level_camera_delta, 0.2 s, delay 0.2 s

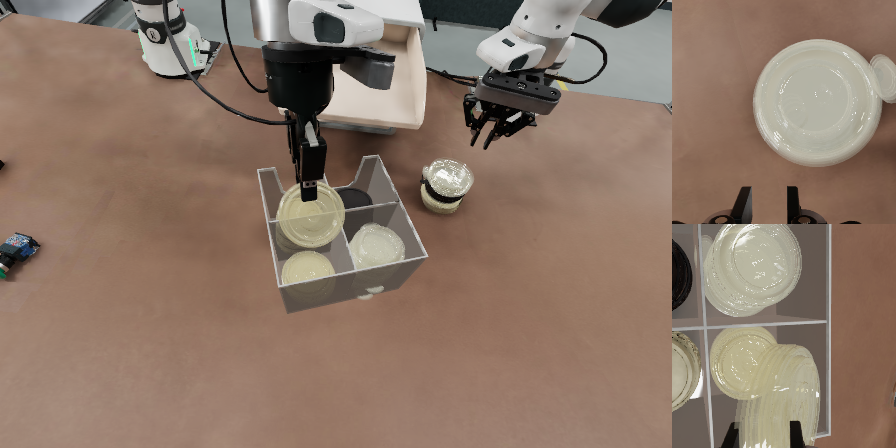R -11 332 301, 9 94 -32, 25 -33 -91, 31. L 344 419 539, 2 100 -1, -94 2 33, 24. Camera 567, 7 81 58, 100 -9 0

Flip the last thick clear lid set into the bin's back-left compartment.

R505575487499500499469 L492543446501499502499
